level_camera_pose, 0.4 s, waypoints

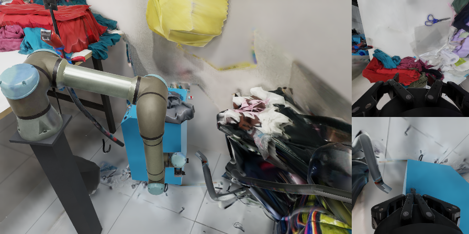R 0 1201 1005, -2 78 63, -100 -1 -3, 0. L -1043 227 1158, 9 88 48, -99 1 16, 87. Camera 652, 0 65 76, 100 1 0
R500800501498578563400499497000 L239557540509588548401501516087

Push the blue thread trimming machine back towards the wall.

R503798503497577563400500496000
